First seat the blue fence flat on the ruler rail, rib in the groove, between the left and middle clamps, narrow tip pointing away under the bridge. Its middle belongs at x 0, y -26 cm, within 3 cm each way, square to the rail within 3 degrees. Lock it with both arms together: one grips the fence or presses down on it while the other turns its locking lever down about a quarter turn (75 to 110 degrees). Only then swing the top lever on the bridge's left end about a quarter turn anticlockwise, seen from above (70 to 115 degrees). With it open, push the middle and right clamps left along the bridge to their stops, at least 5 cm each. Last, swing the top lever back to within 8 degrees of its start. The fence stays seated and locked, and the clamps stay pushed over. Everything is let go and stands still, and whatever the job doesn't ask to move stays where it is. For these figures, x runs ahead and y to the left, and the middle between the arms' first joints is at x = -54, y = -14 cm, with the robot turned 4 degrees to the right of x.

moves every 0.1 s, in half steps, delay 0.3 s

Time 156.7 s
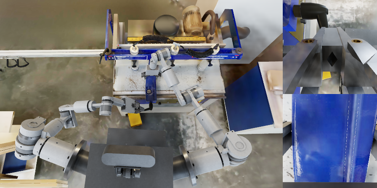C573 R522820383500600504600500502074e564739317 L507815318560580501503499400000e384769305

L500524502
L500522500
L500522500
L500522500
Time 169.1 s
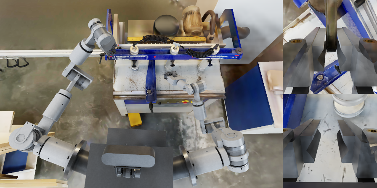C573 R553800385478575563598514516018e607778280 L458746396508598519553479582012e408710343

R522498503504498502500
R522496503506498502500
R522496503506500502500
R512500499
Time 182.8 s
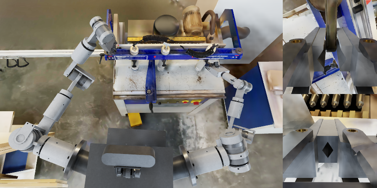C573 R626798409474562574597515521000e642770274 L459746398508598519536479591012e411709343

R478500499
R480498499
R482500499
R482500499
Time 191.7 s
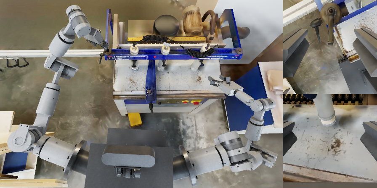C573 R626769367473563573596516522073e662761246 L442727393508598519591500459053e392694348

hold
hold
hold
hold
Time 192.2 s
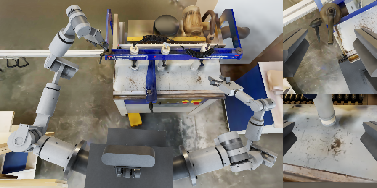C573 R626769367473563573596516522073e662761246 L442727393508598519591500459053e392694348

done
